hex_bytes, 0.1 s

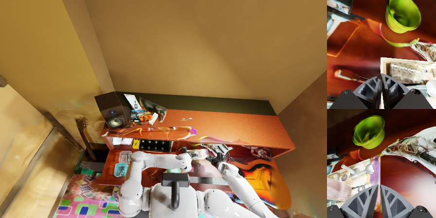R 389 1119 413, -20 69 69, 93 37 -10, 4. L 221 1122 436, 27 81 52, 94 -35 6, 5. Camera 1251, 1 78 63, 100 -2 0

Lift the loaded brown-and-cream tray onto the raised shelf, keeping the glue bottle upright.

83F8217427E080F81EFFF81388D77F7EA7E3836FFF
